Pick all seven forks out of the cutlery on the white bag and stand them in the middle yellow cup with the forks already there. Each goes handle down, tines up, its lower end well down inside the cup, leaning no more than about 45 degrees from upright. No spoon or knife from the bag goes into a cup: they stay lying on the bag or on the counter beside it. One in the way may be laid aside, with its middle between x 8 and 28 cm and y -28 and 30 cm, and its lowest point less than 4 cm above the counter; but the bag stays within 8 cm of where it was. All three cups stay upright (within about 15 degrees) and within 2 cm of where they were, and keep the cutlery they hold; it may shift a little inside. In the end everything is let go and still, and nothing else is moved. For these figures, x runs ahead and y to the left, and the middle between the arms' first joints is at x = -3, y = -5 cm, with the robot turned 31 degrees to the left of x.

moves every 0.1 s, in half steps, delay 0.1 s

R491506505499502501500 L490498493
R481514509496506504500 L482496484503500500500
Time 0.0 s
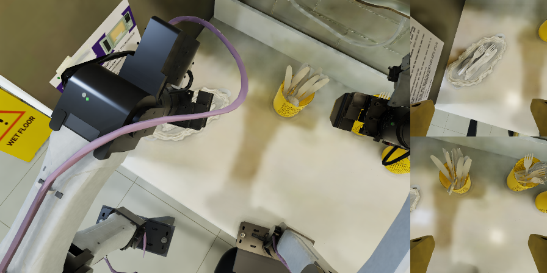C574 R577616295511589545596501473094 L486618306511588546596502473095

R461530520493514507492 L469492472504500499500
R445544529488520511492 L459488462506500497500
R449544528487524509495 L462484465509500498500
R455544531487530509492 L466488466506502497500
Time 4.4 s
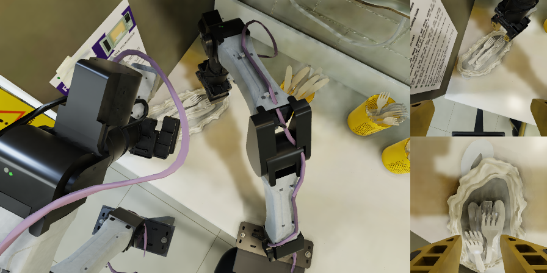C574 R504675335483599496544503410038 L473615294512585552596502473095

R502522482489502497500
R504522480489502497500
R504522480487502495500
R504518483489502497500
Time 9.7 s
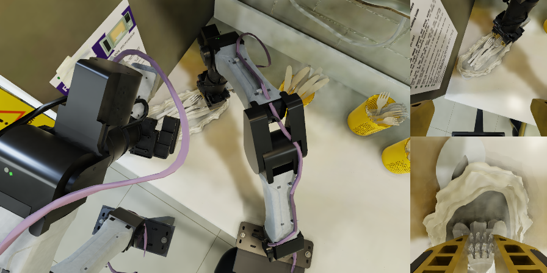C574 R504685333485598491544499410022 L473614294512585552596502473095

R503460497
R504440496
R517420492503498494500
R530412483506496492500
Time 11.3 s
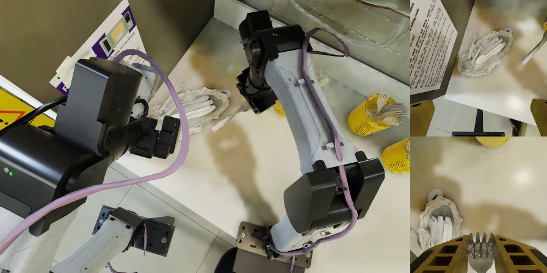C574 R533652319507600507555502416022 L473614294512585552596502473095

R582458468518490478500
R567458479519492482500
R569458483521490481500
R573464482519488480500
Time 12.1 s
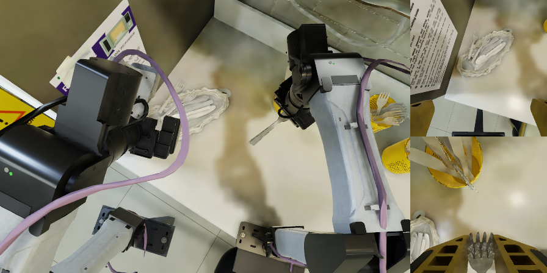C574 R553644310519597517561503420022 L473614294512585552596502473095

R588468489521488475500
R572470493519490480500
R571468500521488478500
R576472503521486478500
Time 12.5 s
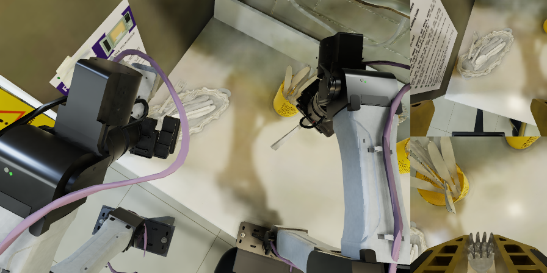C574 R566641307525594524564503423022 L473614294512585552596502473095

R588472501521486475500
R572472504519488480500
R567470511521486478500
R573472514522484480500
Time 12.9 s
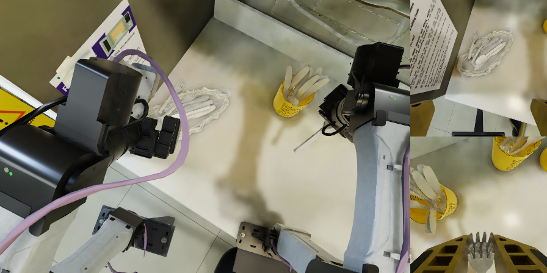C574 R578640305531591529566501425022 L473614294512585552596502473095

R584474512524484478500
R567472511523488481500
R564468517524484478500
R564466520524484478500
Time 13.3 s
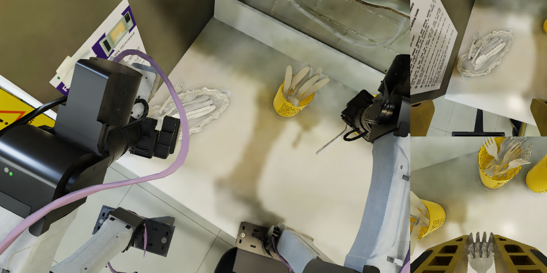C574 R591639304536587535569500428022 L473614294512585552596502473095

R571466518524484478500
R562468517523488481500
R549470520522486482500
R540472520520488484500
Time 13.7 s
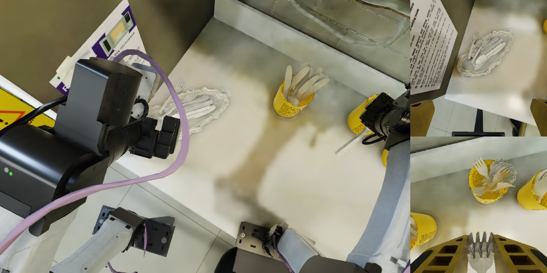C574 R600638303539583540572500430022 L473614294512585552596502473095

R536474518518490484500
R532476517516492485500
R528478518515492486500
R525480515516494488500
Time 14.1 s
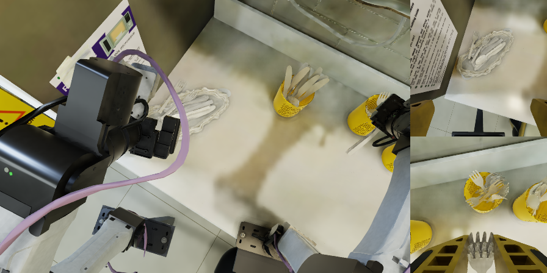C574 R605637304541580544574499433022 L473614294512585552596502473095

R525482515515494489500
R525484515515494489500
R525482515513496488500
R518484516512496489500
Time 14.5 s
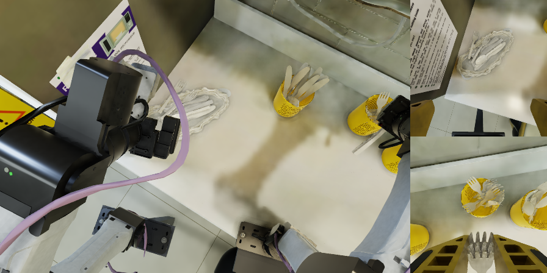C574 R608636303542578547575499434022 L473614294512585552596502473095

R512486516512496492500
R509488516510498493500
R509490513509498495500
R509490513509500495500
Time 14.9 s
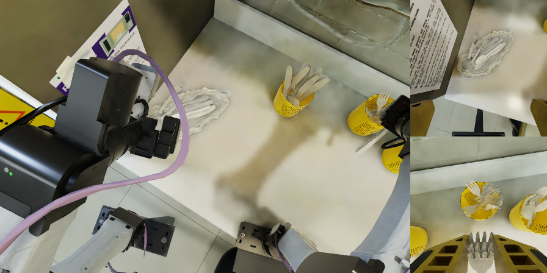C574 R609635304542577548576499435022 L473614294512585552596502473095

R509490513509500495500
R508490512509500495500
R504494507507500496500
R501494504
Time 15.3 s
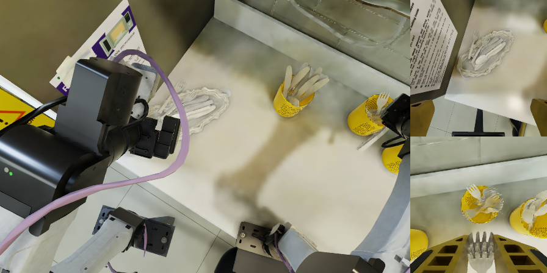C574 R610635305543575550576499435022 L473614294512585552596502473095

R501494501
R500492500
R499494499
R499494499
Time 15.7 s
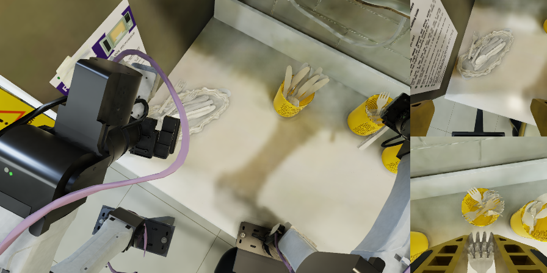C574 R610635306544574551576500435022 L473614294512585552596502473095

R497496497
R497496497
R497496497
R497496497
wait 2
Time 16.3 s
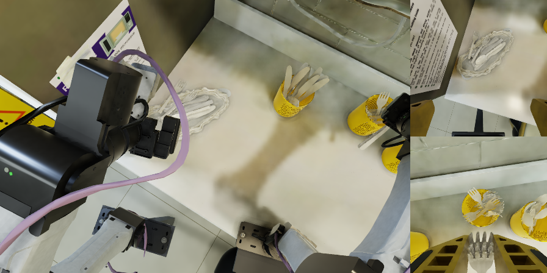C574 R610634306544573552576500435022 L473614294512585552596502473095

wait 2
R504496504503500497500
R508490509507500493500
R522472521519500482500
R533454532531500474500
R541438541540500466500
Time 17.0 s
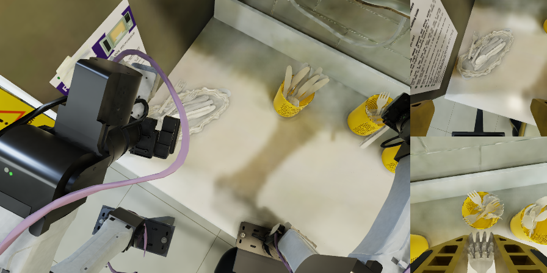C574 R611633307546570554576500435022 L473614294512585552596502473095

R546428547544500462500
R546422550545500461500
R546420550547500459500
R542432543538500468500
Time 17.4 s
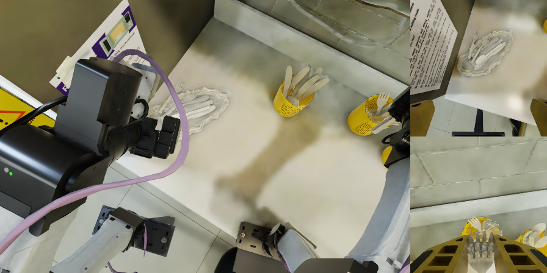C574 R616627312556552565576500435022 L473614294512585552596502473095

R535446535531500474500
R530466529519500482500
R526494528512500489500
R520518522504500496500
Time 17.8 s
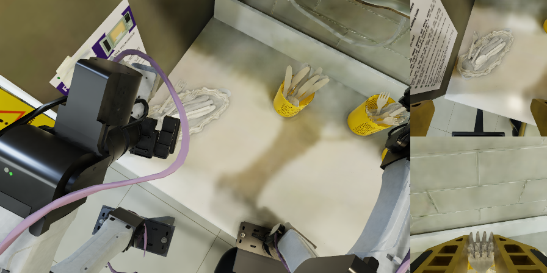C574 R620620316561535571576500435022 L473614294512585552596502473095

R515530516
R511534512
R509534510
R509544510
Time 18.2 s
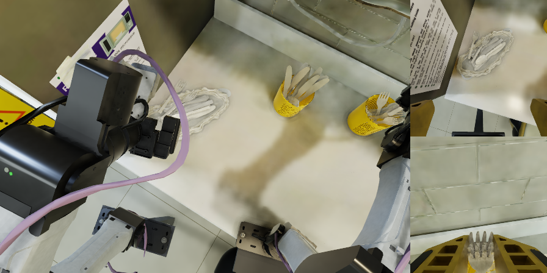C574 R621624317561535571576500435022 L473614294512585552596502473095

R509552510
R511562509
R509566510
R509568510
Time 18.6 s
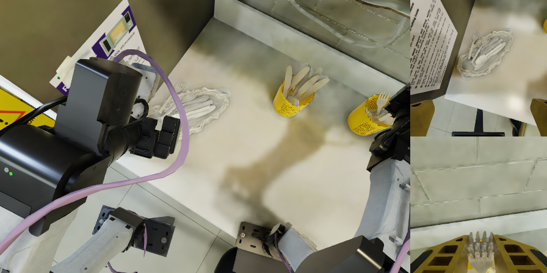C574 R621633317561536571576500435022 L473614294512585552596502473095

R509562510506500495500
R511540512506500495500
R511530512506500495500
R509522510507500493500
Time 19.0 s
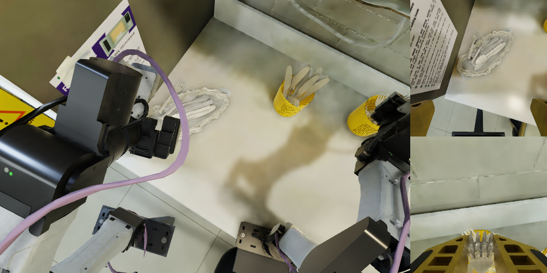C574 R621644317560537570576500435022 L473614294512585552596502473095

R508526509506500495500
R507532507
R508524509
R505520509
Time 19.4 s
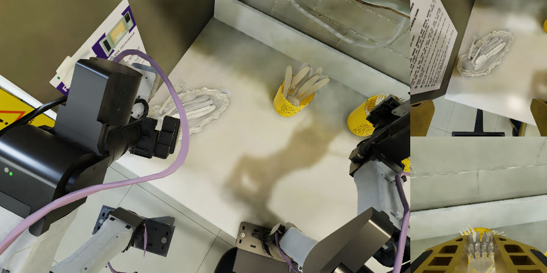C574 R621648317561535571576500435022 L473614294512585552596502473095

R507518507
R505522506
R505524506
R504522507
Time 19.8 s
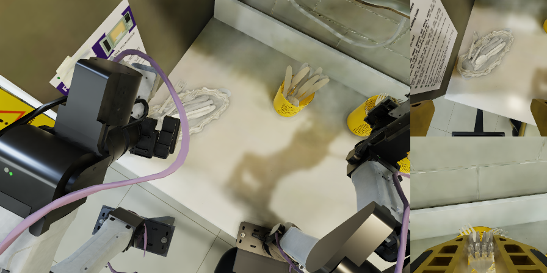C574 R621650317561534571576500435022 L473614294512585552596502473095

R504516507
R504510507
R505508506
R504510504
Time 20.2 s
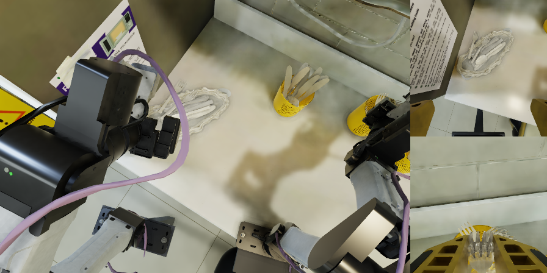C574 R621651317561534571576500435022 L473614294512585552596502473095

R503512506
R503510503
R501506501
hold
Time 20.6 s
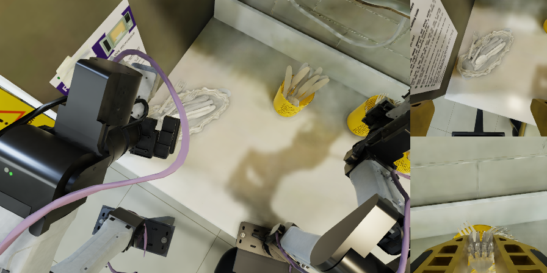C574 R622652318561534571576500435022 L473614294512585552596502473095

hold
hold
hold
hold
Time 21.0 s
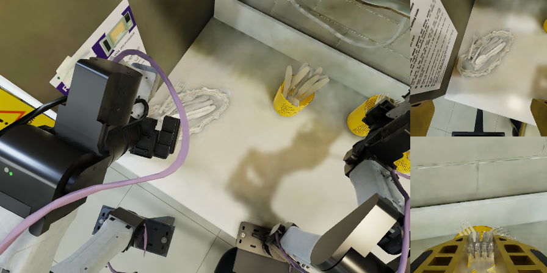C574 R622652318561533572576500435022 L473614294512585552596502473095

R500502500500500500518 L496498493
R500502500500500500518 L491498487503500500500
R500502500500500500512 L485498478504502499500
L477500469506502497500
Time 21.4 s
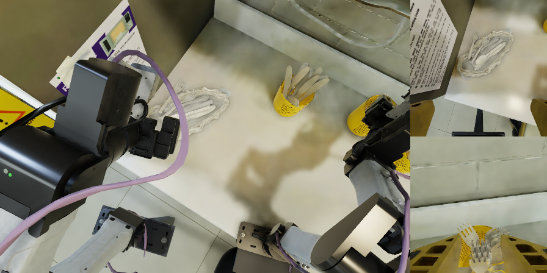C574 R622652318561533572576500435039 L473614294512584552596502473095

R496490496497498503500 L476500465507502499500
R492480491496498504500 L479500465
R477458478490496509500 L484502471
R464428467488496511500 L484506477501502501500
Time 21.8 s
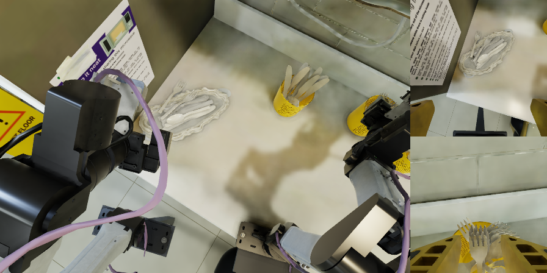C574 R621654317560537571576500435039 L469613289514581557597502474095

R467420470491496508500 L488508481
R456432467490494509500 L492508486
R441464459482494516500 L498506491
R425476452476492522500 L500506494
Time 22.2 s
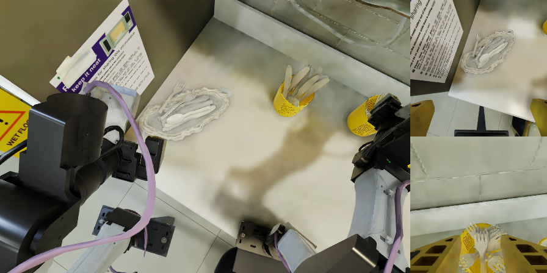C574 R616642312559540571577501436039 L467613287514580558597502474095

R441476462482494516500 L500506494
R432480473484494515500 L500506494
R419494480481494518500 L500506494
R405496479479494519500 L499506496
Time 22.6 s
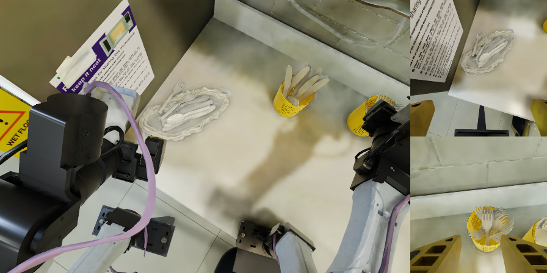C574 R607639308553550569579501439039 L467613286514580558596502474095

R433486478485500514500 L499502496
R439486478485502511500
R433494480484504512500
R414498484482502513500
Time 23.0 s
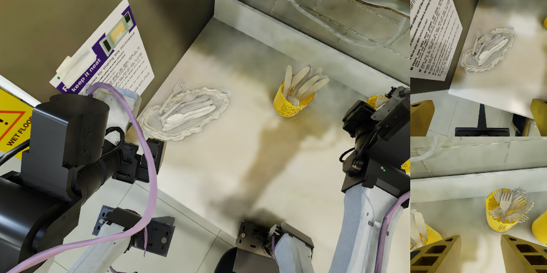C574 R594640307545559567582503442039 L467614286514581557596503473095

R437492482488504511500
R443490477490506509500
R437490479488506511500
R420490484485504511500
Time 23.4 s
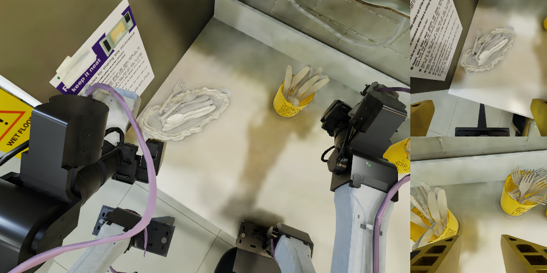C574 R582642308539567563583503444039 L467614286514581557596503473095

R441486484490504509500
R448494482487508509500
R445506485484508509500
R425508493481504512500
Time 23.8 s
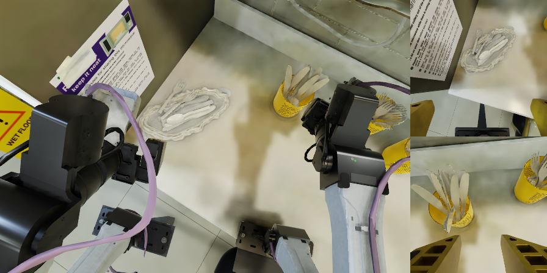C574 R570642308534572560584505446039 L467614286514581557596503473095

R445502491487504509500
R451502491487508509500
R446504495486508508500
R429508503483504511500
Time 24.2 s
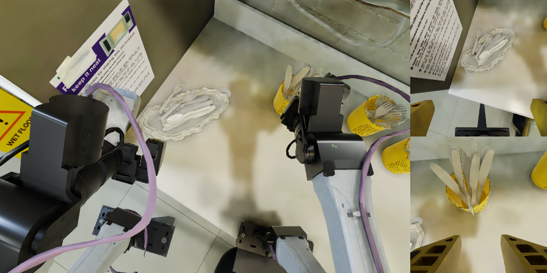C574 R558644309528578556585507448039 L467614286514581557596503473095

R449504498486504508500
R455504498486506508496
R449506501486506508500
R430510510485502511500
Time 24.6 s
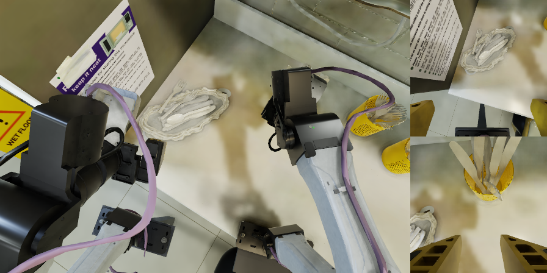C574 R548647312523584550585508448037 L467614286514581557596503473095

R449508504488502508500
R450508505487504509500
R443508509485502511500
R426512517482498513500
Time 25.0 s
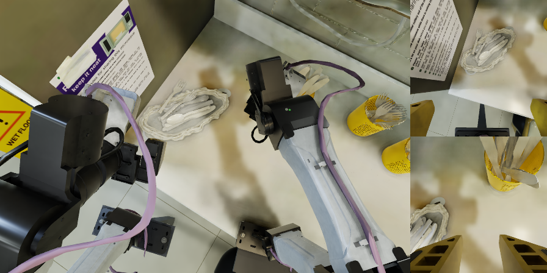C574 R538650315518587545585509448036 L467614286514581557596503473095

R444510508485498511500
R446510504484500509495
R440510506483500511495
R424514515481498512500
